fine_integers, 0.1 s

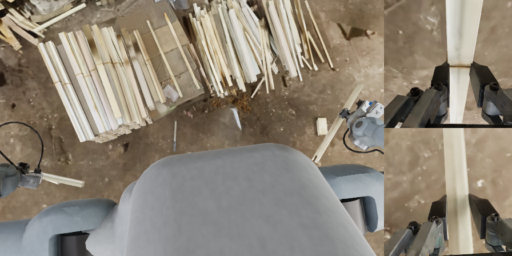R 240 -656 134, 36 -31 -88, -67 -75 0, 26. L 167 709 121, 11 33 -94, -94 33 0, 20. Camera 96 22 1206, 15 -2 -99, -13 -99 0
24014,-65611,13403,26995,-10317,6828,2555,16738,70868,12127,-16416,23181,2973,2010

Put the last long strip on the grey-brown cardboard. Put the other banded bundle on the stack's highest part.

24231,-65097,14688,27077,-10239,6837,0,16750,70668,13267,-16314,23208,2867,0
